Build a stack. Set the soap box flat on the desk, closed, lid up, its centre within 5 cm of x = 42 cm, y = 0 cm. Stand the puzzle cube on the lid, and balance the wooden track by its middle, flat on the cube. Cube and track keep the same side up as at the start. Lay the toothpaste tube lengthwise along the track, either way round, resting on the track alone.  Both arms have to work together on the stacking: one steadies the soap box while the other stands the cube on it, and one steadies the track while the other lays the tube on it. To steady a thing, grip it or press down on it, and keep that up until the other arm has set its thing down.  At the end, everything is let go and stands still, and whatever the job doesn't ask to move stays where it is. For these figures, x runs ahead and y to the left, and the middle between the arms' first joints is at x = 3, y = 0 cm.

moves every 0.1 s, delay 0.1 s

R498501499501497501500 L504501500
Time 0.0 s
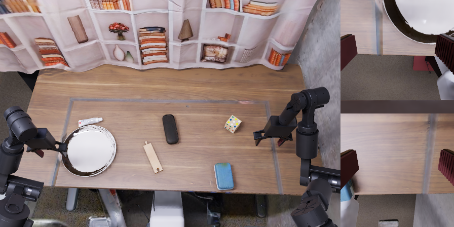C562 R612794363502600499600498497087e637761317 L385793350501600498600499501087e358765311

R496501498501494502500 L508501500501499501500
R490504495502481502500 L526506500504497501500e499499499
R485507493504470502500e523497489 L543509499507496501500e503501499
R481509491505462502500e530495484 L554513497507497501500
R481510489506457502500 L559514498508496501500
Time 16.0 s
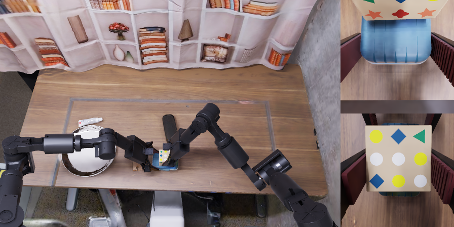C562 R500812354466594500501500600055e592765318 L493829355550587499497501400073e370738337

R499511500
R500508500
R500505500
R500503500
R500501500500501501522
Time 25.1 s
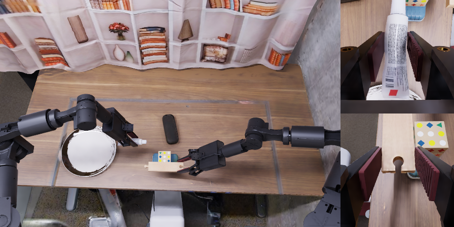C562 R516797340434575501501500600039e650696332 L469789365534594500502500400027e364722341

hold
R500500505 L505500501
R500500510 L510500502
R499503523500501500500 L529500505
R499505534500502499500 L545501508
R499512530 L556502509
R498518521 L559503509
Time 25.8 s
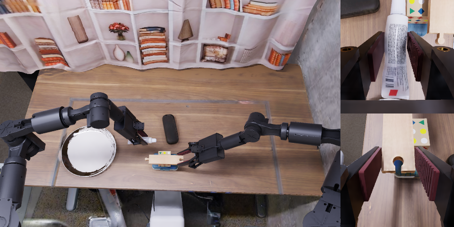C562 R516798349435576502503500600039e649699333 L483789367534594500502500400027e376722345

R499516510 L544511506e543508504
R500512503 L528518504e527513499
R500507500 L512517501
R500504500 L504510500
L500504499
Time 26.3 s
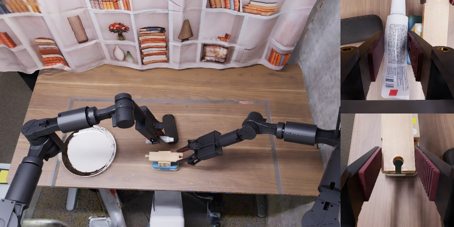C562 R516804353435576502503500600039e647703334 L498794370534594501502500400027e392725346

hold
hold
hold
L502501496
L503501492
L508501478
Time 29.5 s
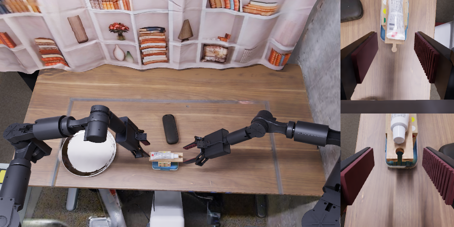C562 R522798352435576501502500600057e653699330 L483784353534594501502500400045e378726344

R553484501
R537492501
R521497501
R508499500
R503500500
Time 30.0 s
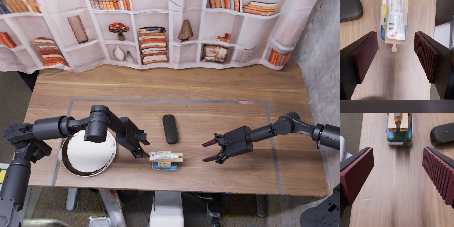C562 R542791352435576502503500600057e667690317 L483784353534594501502500400045e378726344

hold
hold
hold
hold
hold
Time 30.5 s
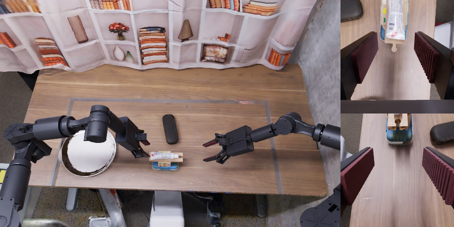C562 R543791353435576502503500600057e667689316 L483784353534594501502500400045e378726344

hold
hold
hold
hold
hold
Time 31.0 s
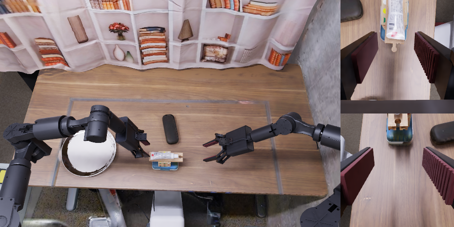C562 R543791352435576502503500600057e667689316 L483784353534594501502500400045e378726344

hold
hold
hold
hold
hold
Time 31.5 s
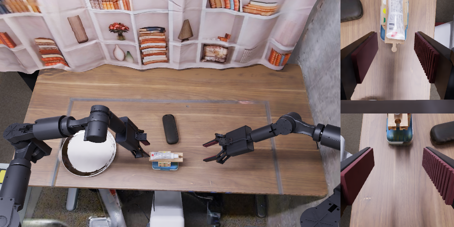C562 R543791352435576502503500600057e667689316 L483784353534594501502500400045e378726344

done
